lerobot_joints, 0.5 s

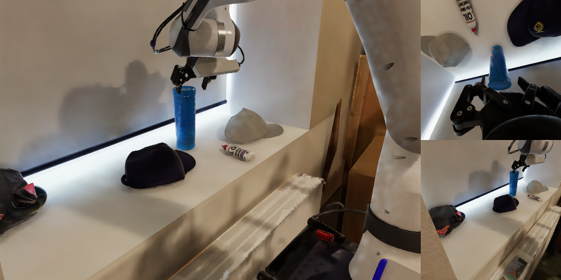R joints 5 29 -28 -106 23 162 -12, 710 -277 222, 47 -23 -85, 42 91 -2, 88. Camera -60 630 497, 57 -74 -35, -80 -60 0
{"j1.pos": 5.3, "j2.pos": 29.4, "j3.pos": -27.7, "j4.pos": -105.9, "j5.pos": 23.2, "j6.pos": 161.7, "j7.pos": -12.5, "grip.pos": 100}

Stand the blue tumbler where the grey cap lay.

{"j1.pos": -0.8, "j2.pos": 39.2, "j3.pos": -23.6, "j4.pos": -91.9, "j5.pos": 25.9, "j6.pos": 158.1, "j7.pos": -13.8, "grip.pos": 100}
